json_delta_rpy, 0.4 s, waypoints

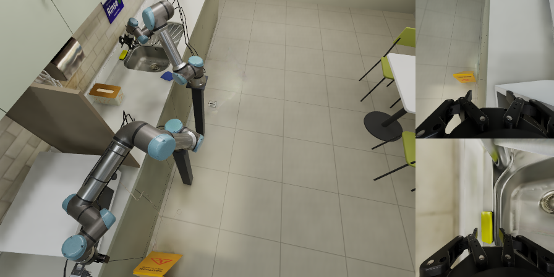R 714 -497 82, 53 1 -85, -85 -1 -53, 58. L 162 1072 183, 16 18 -97, 98 5 17, 88. Camera -353 928 1293, 10 -47 -87, -98 -21 0

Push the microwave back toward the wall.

{"right": {"position": {"x": 0.0, "y": -0.1, "z": -0.1}, "rotation": {"roll": 0.0, "pitch": 0.0, "yaw": -0.1}}, "left": {"position": {"x": 7.4, "y": 1.4, "z": 3.7}, "rotation": {"roll": -0.1, "pitch": 0.0, "yaw": 0.0}}}
